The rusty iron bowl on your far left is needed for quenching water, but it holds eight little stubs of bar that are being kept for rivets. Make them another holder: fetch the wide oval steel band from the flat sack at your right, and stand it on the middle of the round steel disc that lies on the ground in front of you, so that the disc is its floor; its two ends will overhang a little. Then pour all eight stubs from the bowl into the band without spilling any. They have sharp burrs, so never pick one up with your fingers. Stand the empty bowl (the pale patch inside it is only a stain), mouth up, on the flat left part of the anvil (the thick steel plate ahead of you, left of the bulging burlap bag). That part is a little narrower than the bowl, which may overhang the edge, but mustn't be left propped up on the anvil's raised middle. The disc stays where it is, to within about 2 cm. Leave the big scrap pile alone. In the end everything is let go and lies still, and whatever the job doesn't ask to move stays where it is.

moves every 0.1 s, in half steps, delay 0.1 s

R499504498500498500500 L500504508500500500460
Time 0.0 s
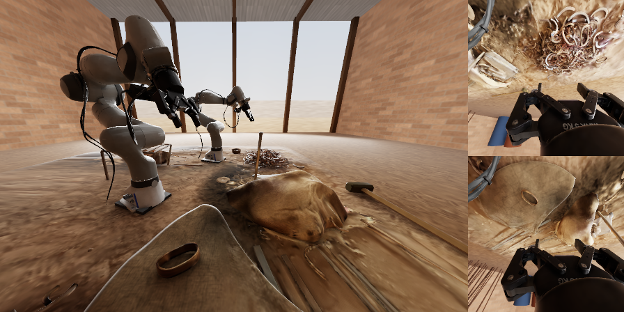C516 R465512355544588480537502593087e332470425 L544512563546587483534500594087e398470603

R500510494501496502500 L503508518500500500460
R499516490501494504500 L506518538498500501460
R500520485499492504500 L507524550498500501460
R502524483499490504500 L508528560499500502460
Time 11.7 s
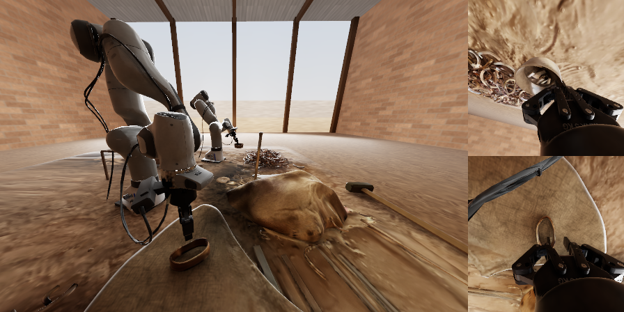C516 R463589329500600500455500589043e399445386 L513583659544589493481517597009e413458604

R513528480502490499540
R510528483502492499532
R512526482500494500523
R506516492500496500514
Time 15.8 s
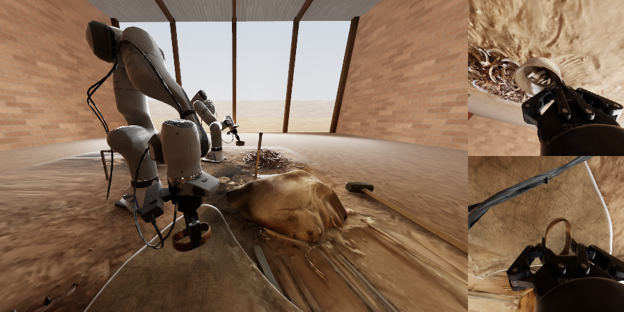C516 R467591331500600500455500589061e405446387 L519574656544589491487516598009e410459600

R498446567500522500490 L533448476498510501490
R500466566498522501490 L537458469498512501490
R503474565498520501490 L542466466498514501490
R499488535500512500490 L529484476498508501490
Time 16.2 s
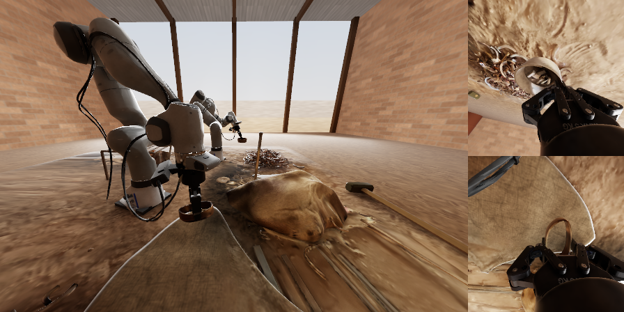C516 R467581346501600501469500595061e383444387 L526564650542590487496516599009e407460599

R499488535501512502490 L530492475500508500490
R501486548500518500490 L536498465500514500490
R506484573500520500490 L554500446498518501490e519500540
R502488568500520500490 L556500447498518501490e526498543
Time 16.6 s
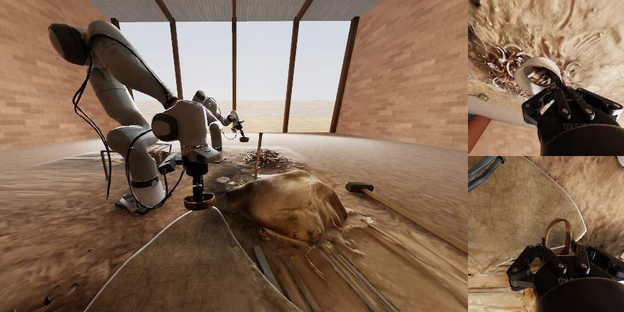C516 R467579357500600501481499598061e378444389 L533562643540590483505516599009e409460602

R503494563498522501490 L547502452500518500490
R508496568498522501490 L542502449500516500490
R505498571500520500490 L543502445499516498490
R508498568502520499490 L544502442499518498490
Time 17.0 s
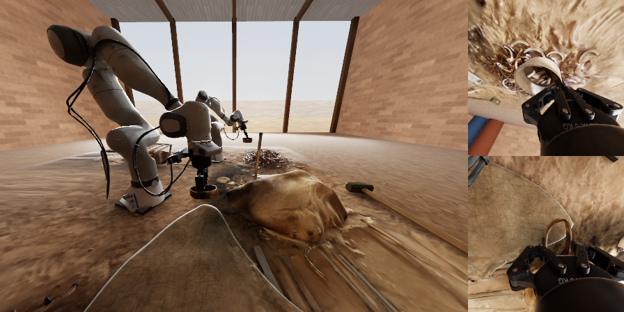C516 R467578371500600500496500600061e373444391 L543562632538590478517516597009e415459610

R508496568500522500490 L540504441498518501490
R507496571500522500490 L539502439498516501490
R507498571500522500490 L537500440500516500490
R506498569500522500490 L535502439500518500490
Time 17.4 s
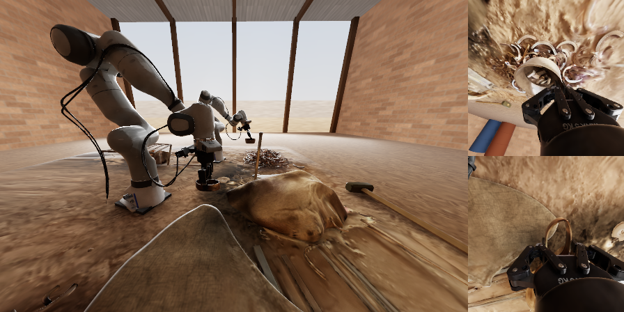C516 R468578384500600500510500599061e373444393 L550562621535590474528517594009e420458614

R510502568500520500490 L531502438500518500490
R513504571500520500490 L531502438498516499490
R513506569502522499490 L526502435498516499490
R515506569500520500490 L523502433500516500490
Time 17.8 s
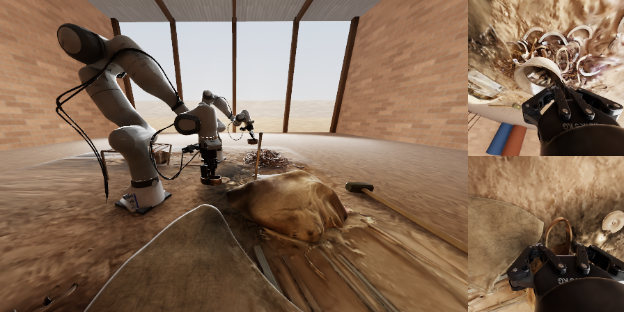C516 R470579401500600500528500596061e375444395 L556562605531590469542517589009e428457618

R515506569500520500490 L521502434500516500490
R515508570500522500490 L521500434500516500490
R515508570500522500490 L517502433500516500490
R515508569500520500490 L516502431500516500490
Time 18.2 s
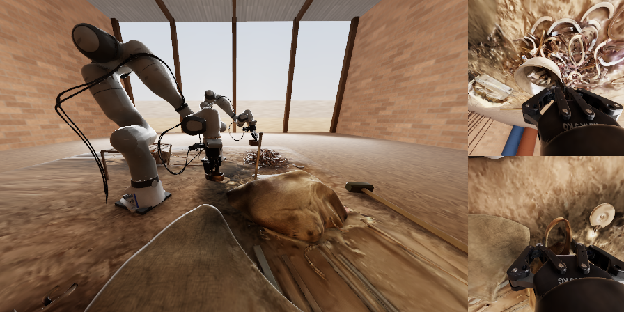C516 R471580413500600500540500591061e380443398 L560562593528590466552516584009e434455620

R517512570500520500490 L512502430500516500490
R517516570502520499490 L512500430498516501490
R517520568502520499490 L509500433498516501490
R516520566500520500490 L506502432500516500490
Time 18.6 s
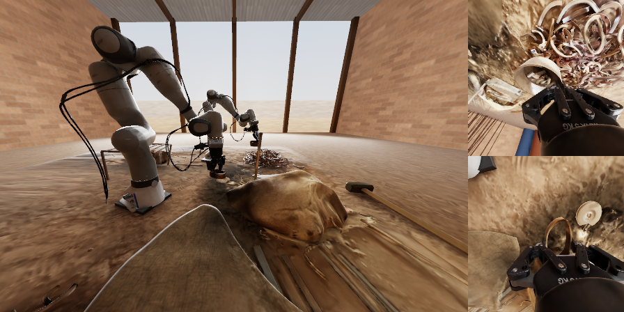C516 R474584429500600500555500583061e389442402 L562562576522590462563517576009e442454621

R516522566500520500490 L502504431500516500490
R519522567500520500490 L501502429500516500490
R518524566500520500490 L499502430500516500490
R518524566500518500490 L498502432500516500490
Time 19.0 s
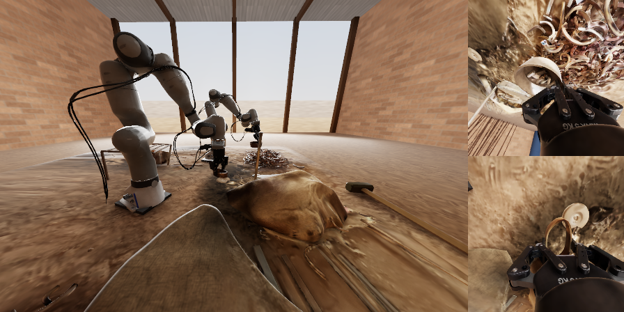C516 R476588443500600500567500574061e399443407 L561562562517590460572517568009e449453621

R516522560500518500490 L495504437500514500490
R516520550500514500490 L494506448498512501490
R513516540500512500490 L495506460500510500490
R510508522499506498490 L500504479
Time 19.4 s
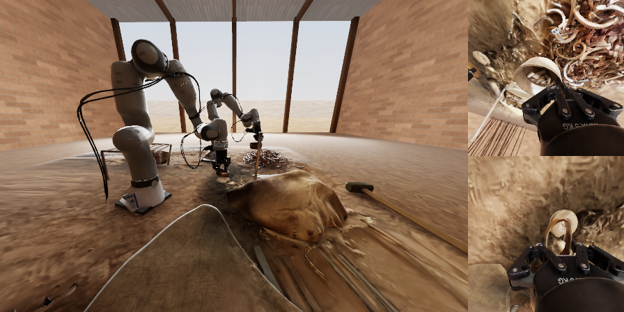C516 R479593454500600500576500565061e408446412 L560562549513590458578517560009e455452619

R507506517499504498490 L502504483499504498490
R507506517500506500490 L499504482498504499490
R508510523500506500490 L496506476498504501490
R510508520500506500490 L499504482500504500490
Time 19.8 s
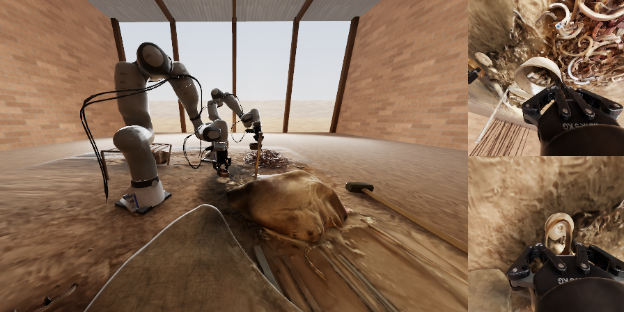C516 R480595458500600500578500562061e411447413 L559563545512590458580517557009e457452619

R508506514 L501504487
R505504509 L502504491
R507504511500504500490 L499504490500502500490
R508504512 L498504486500504500490
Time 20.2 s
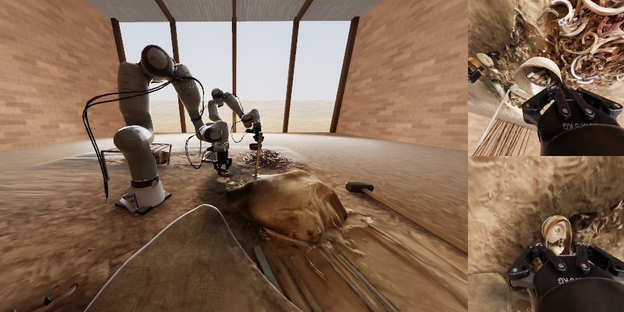C516 R480596460500600500579500561061e413448414 L559563543511590458581516556009e458451618

R506504515500504500490 L498504484
R505504509 L502504491
R505502503 L504502499
R504500501
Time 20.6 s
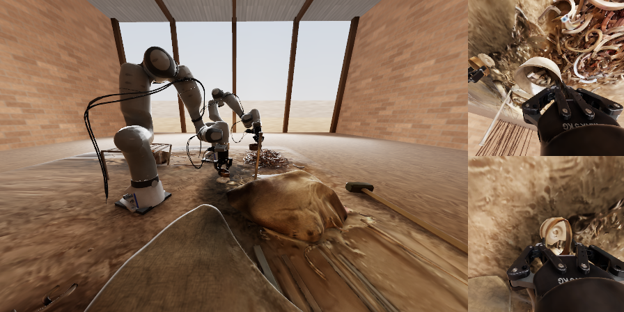C516 R481597462500600500581500558061e415448415 L558563540510590457582516555009e460451617

R504500501
R504500501
hold
hold
hold
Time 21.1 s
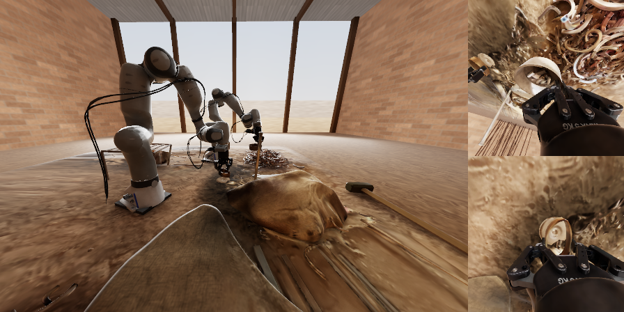C516 R481597462500600500581500558061e415449415 L558564541510590457582516555009e460451617

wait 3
R498504501
R496508501
R497512503
R497514503
